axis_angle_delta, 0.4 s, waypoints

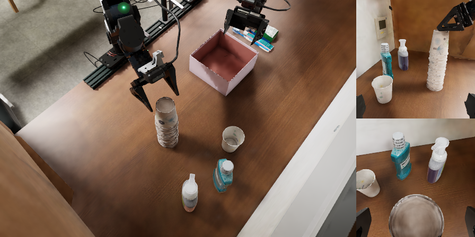R 393 -408 264, 81 -19 -56, -22 -98 2, 82. L 408 -68 250, 25 -97 -2, -97 -25 2, 91. Camera 665 -661 871, -30 35 -89, 76 65 0

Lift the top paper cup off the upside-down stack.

right position: 0.7 -0.2 -2.3; rotation: 0.50 0.79 -0.35 2.9; gripper: 8.1
left position: 0.0 0.0 0.0; rotation: 0.98 -0.19 0.01 0.1; gripper: 9.2
